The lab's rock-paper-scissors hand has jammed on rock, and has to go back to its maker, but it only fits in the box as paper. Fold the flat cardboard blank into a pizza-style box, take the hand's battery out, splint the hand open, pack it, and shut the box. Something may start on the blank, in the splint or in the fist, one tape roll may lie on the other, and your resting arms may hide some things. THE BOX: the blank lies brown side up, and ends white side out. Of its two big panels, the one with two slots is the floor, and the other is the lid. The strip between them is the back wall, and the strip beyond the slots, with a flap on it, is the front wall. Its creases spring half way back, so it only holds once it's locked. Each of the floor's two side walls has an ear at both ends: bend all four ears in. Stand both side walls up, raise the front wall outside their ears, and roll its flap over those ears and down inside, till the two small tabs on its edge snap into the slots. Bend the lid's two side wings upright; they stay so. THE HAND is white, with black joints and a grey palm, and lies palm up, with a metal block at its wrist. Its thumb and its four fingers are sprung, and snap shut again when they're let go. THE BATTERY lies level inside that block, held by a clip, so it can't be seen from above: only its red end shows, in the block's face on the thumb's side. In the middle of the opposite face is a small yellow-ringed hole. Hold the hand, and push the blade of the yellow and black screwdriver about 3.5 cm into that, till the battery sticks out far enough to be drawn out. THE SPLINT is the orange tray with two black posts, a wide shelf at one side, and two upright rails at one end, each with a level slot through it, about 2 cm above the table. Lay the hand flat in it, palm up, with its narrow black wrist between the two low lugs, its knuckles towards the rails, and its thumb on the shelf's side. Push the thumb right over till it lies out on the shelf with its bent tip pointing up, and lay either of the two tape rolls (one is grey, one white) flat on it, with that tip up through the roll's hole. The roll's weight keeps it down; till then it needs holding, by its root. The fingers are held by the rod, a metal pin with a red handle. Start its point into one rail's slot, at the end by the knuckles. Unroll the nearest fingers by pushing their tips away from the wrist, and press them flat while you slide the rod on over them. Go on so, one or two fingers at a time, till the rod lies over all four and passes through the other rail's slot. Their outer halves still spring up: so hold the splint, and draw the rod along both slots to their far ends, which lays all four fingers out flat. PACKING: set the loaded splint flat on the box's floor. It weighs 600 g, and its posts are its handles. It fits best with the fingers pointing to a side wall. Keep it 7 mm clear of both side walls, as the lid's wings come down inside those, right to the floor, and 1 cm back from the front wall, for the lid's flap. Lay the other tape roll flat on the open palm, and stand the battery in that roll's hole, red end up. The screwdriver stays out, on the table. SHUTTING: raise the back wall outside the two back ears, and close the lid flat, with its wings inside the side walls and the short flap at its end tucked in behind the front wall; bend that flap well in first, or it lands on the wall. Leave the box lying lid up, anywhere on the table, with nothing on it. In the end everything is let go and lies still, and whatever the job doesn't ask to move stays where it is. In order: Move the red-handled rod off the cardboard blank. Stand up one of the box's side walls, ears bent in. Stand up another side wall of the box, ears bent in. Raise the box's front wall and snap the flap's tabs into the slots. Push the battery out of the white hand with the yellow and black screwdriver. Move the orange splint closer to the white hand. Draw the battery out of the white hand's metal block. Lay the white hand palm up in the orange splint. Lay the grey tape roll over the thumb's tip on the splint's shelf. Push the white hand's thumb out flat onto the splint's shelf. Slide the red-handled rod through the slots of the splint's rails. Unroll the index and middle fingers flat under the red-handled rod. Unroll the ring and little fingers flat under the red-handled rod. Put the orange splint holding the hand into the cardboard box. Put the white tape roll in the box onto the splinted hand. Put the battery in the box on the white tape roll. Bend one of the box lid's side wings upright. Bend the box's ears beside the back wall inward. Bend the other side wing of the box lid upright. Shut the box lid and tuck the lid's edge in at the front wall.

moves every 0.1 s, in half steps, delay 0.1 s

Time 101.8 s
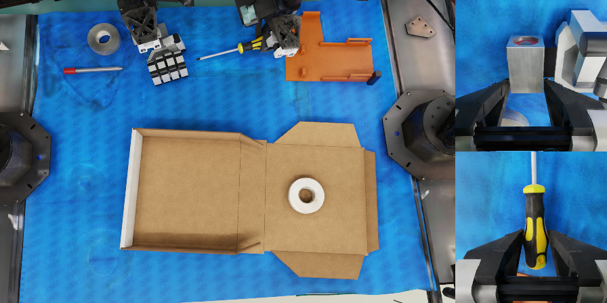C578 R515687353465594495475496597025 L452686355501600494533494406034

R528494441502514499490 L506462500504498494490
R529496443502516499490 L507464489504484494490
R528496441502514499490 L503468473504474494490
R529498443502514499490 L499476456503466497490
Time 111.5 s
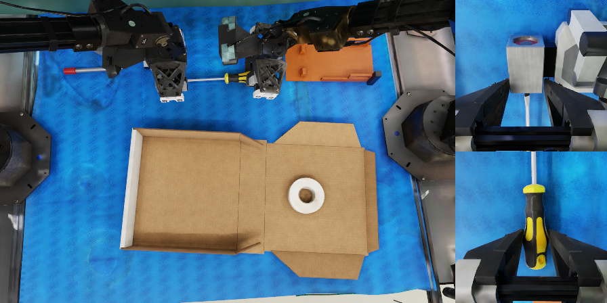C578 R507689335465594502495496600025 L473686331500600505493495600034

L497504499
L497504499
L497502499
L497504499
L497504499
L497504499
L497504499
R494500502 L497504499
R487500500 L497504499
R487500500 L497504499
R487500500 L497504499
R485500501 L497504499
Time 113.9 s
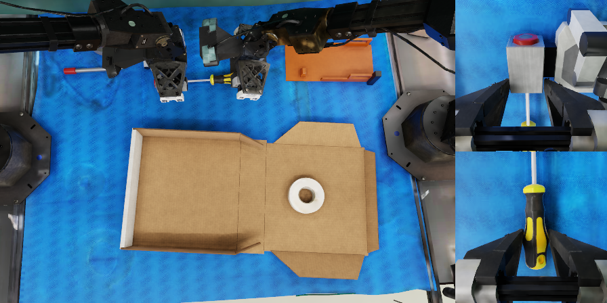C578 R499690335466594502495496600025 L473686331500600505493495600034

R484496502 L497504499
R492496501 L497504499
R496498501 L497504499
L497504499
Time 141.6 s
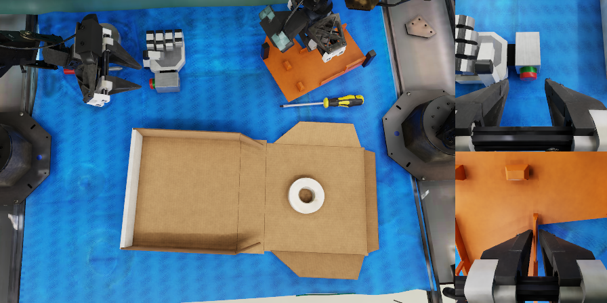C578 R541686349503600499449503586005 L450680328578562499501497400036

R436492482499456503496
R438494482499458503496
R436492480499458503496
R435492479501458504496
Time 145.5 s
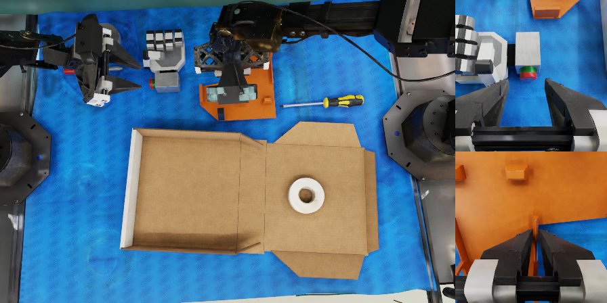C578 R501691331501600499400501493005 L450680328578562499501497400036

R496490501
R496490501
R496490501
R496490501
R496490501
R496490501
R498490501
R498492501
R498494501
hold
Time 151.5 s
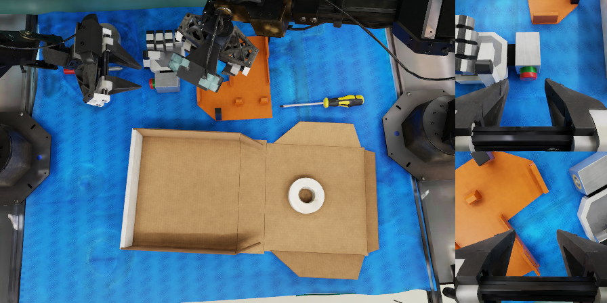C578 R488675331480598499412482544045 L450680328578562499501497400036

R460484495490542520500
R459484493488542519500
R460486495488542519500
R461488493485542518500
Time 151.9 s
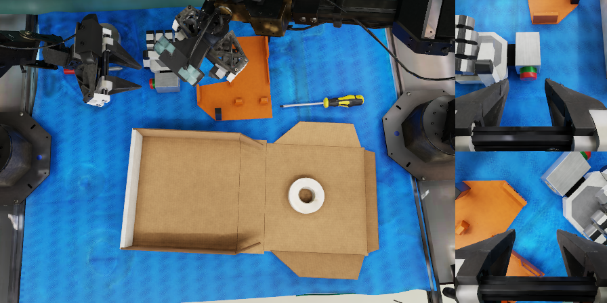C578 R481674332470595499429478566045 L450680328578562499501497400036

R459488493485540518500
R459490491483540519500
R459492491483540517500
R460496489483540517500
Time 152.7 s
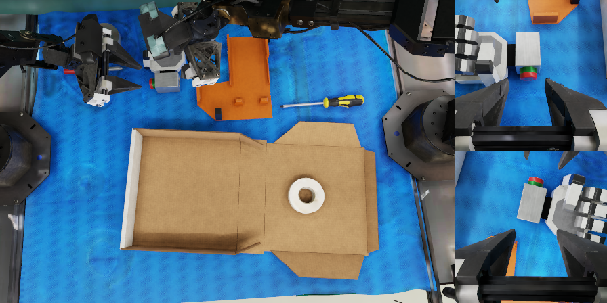C578 R470670333452588500474486596045 L450680328578562499501497400036

R462500488479536514500
R469508490487524511500
R476514494494510508500
R485518495498504505500
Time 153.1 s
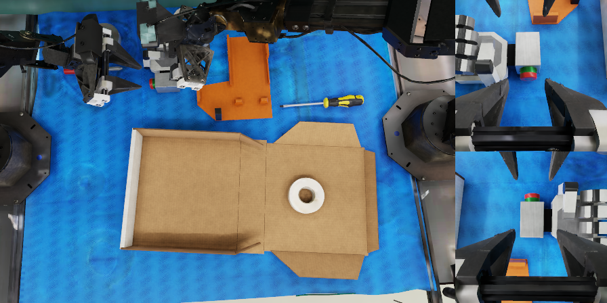C578 R466672333447585500493495600045 L450680328578562499501497400036

R490516495
R492518494
R494520494
R494520494499502503500
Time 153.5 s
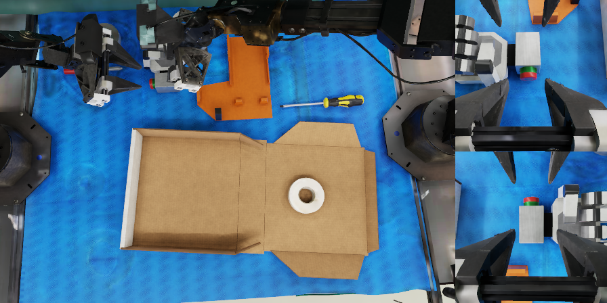C578 R465674334446584501495496600045 L450680328578562499501497400036

R495518493
R495512493
R495506493
R495504493
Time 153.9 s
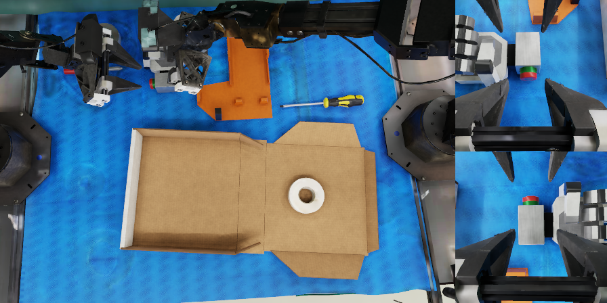C578 R465676334445584501496496600045 L450680328578562499501497400036

R495504493
R495504493
R498504494
R499502496
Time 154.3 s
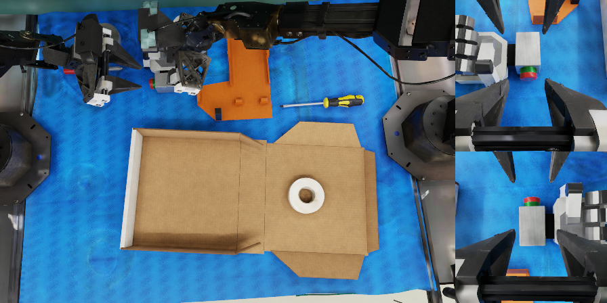C578 R465677333445584501495496600045 L450680328578562499501497400036

hold
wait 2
R497508499 L506508498
R497514499 L510518499
R497522499 L516528498499500503500
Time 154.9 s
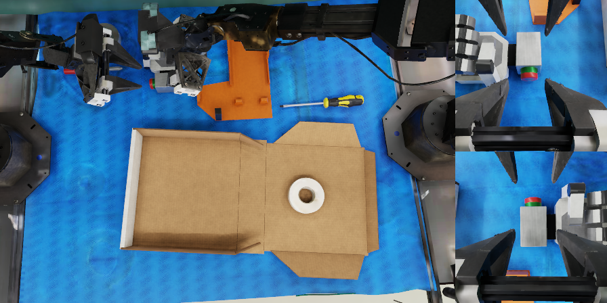C578 R464678333445584501495496600045 L450681328578562499502496400036

R499526498 L520530497
R499524498498498501500 L520524497
R499520498 L519518500
R500516500 L516516498
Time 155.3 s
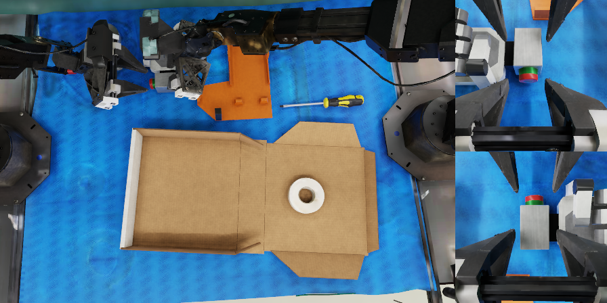C578 R464682332445583500494496600045 L453685328577563499502495400036

R501514504 L515514499
R501514504 L515514499
R501510504 L513508500
R501510504 L512506498
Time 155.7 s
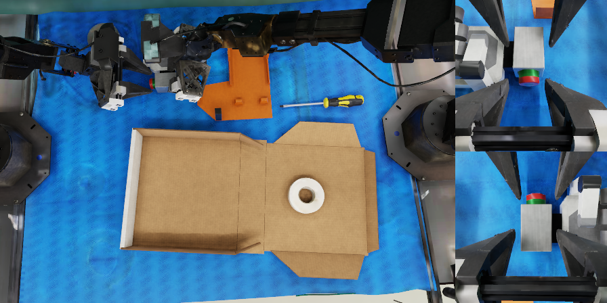C578 R464684332445583499494497600045 L454688329577563499503495400036

R501510504 L512506498
R501508504 L512504498
R501504504 L509500497
R501500504 L508498497
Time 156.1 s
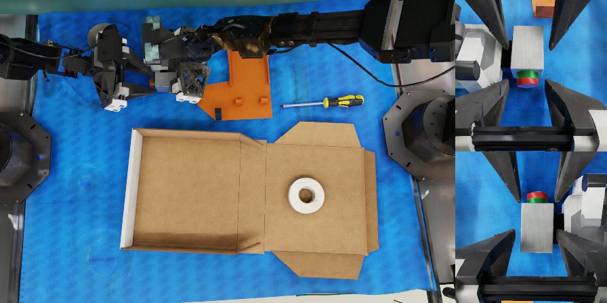C578 R464686332445583499494497600045 L455690329577564499503495400036

R501500504 L505498496
R501500504 L506498498
R501500504 L506498498
R501500504 L506496498
R501500504 L506496498
R501500504 L506496498
R501500504 L506498498
R501500504 L505498496
L506496498
L506496498
L506496498
L506496498
L506498498
L506498498
L506496498
L505498496
L506496498
L506496498
L506496498
L505498496
L506496498
L506496498
L506496498
L505498496
R500500500500500500460 L507496495
R500500500500500500460 L508496497504502499500
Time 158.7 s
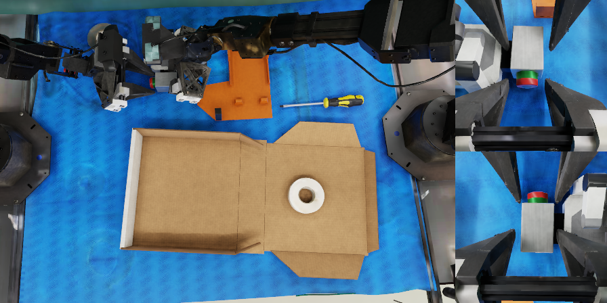C578 R464686332445583499494497600040 L455690329577564499503495400036

R499498498500500500467 L508496497
R499500498500500500467 L508496497
R499498498500500500467 L507496495503502497464
L505496496503502497464
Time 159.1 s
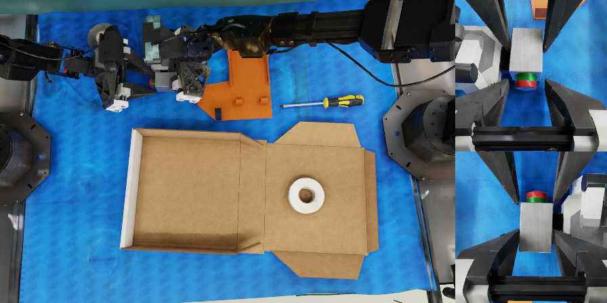C578 R464686332445583499494497600034 L456690328577563500502496400029

L503496497501500497478
L502498495499500498478
L502496495499502498478
L503498497
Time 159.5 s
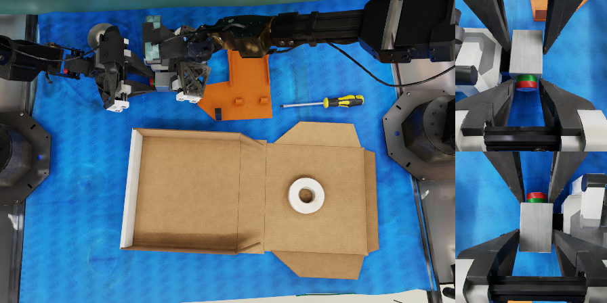C578 R464686332445583499494497600034 L456689329578563500502497400022

L502498495
L503496497
L502498495
L503496497
L503496497
L503496497
L502498495
L502498495
L501498496
L501498496
L503498497
L501498496
L501498497
L503496497
L502498495
L501498497
L501498497
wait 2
L502498495
L490498497
L480498497
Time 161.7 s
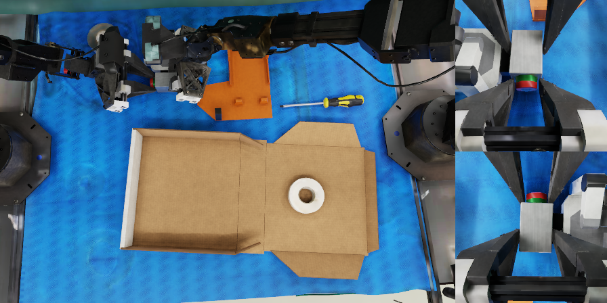C578 R464686332445583499494497600034 L456689328578563499501497400022

L470498498
L464496500
L466488501
L470480500
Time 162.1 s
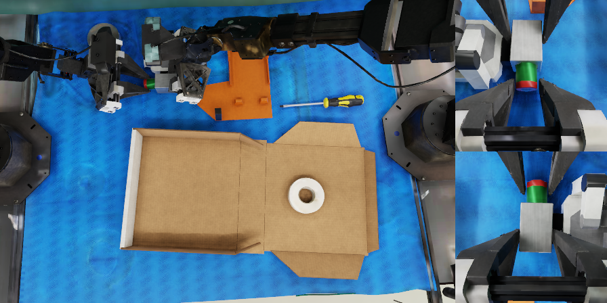C578 R464686332445583499494497600034 L452689328578562498501496400022

R499500504 L472470499
L472464499
R501482504 L473474497500498519490
R501464504 L475488494502498535490
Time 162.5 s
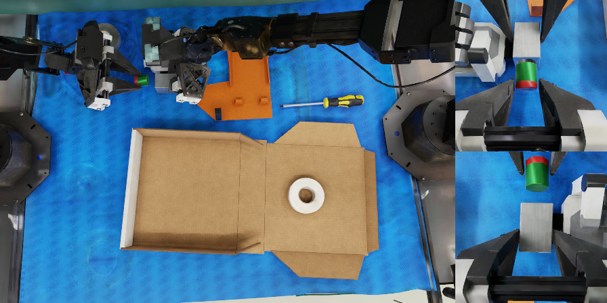C578 R464686332445584499494497600034 L448684327578563498501496400022

R499446503 L479494495506502547490
R493430505 L483492495509506548490
R491418503503500508490 L483492500510506547490
R490410501503500509490 L484490502510506547490
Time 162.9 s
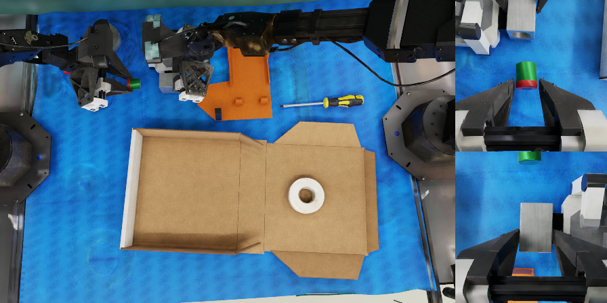C578 R467684331449586498494499600034 L444682324559581497505492400022

R509416495504500511490 L486488503510508547490
R529426485503498509490 L486486503510508547490
R551444477503498509490 L489486504510506541490
R563462473503498508490 L491490503509506537490
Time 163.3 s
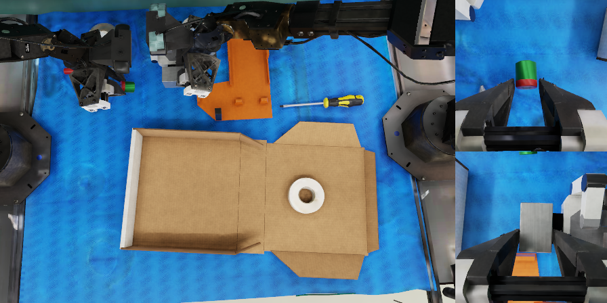C578 R471675330448585499494498600034 L441680323532595496505494400022

R556470474503498508490 L496492506506506530490
R558474473502498506490 L497492503504504528490
R561474470500498506490 L496490501504502528490
R556476467503496508490 L500490500503502527490
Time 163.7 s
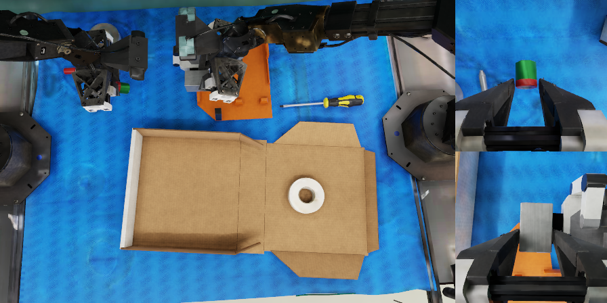C578 R484673327448585499495498600034 L438679322511599497505496400022

R558480467502496506490 L500492500503502527490
R564482465502496506490 L500492500504502528490
R558486467502496506490 L500492500503502527490
R560488466502496506490 L499490498504504528490
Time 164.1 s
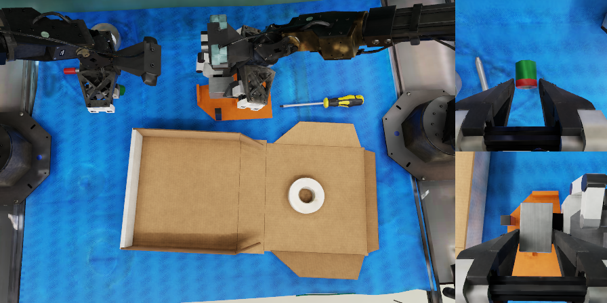C578 R496671322447585499494498600034 L436677321492600497505497400022

R564492466 L499490498503502531490
R555492470 L500492500503502527490
R544506474 L499490498502502529490
R536520476 L497490497502502535490
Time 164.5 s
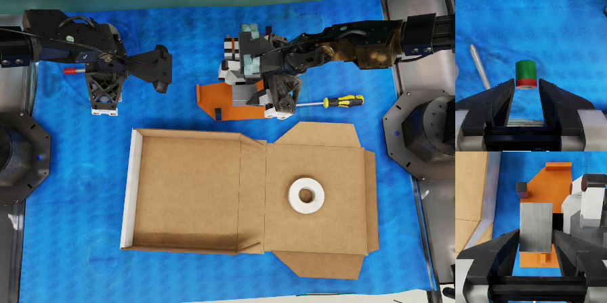C578 R508670318446584499494497600034 L435676320473596497505498400022

R521538482 L494490494501502540490
R506542487 L496490495503502537490
R497538492 L497490499503502527490
R498528494 L497498499502502525490
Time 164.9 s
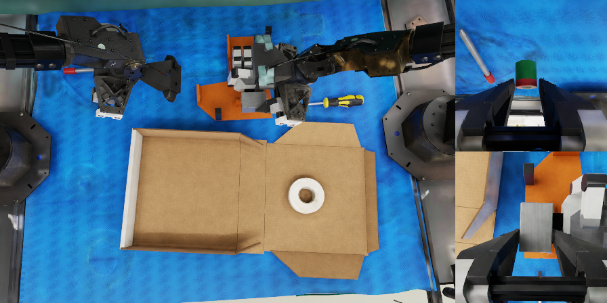C578 R512675316445583499493497600034 L433674318450587496505499400022

R498518494 L497504499503500527490
R498512494 L501512497502502518490
R498510494 L504516501503502508490
R498512494 L506518504
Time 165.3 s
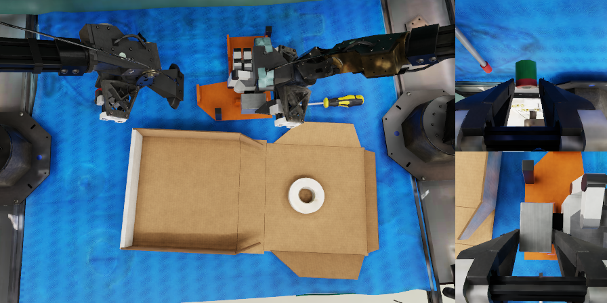C578 R512677316444583499494497600034 L432675317438578496505499400022

R498512494 L508518504
R498512494 L508518504
R498510494 L505518502
R498510494 L503518503
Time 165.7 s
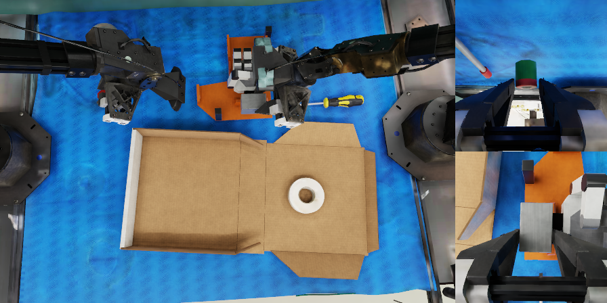C578 R512677316444583499494497600034 L432678317437578496505499400022

R498508494 L503512503
R498506494 L501506502
R498506494 L501504502
R498506494 L501504502
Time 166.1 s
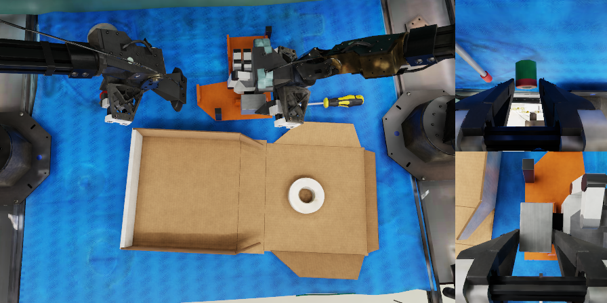C578 R512677316445583499493497600034 L432679318438578496505499400022

R499506496
R499506496
R499504496
R499504496
R499504496
R499504498
